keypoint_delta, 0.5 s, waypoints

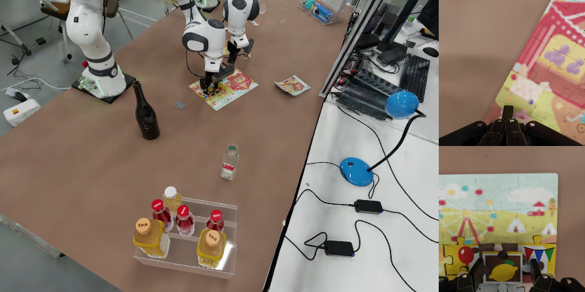R 8 854 941, -4 100 1, -75 -2 -66, 63. L 124 858 1145, 0 100 2, -31 2 -95, 0. Camera 873, 5 82 56, 100 -6 0

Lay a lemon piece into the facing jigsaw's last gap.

R505504499480497475540502528 L499513504498500494501500503
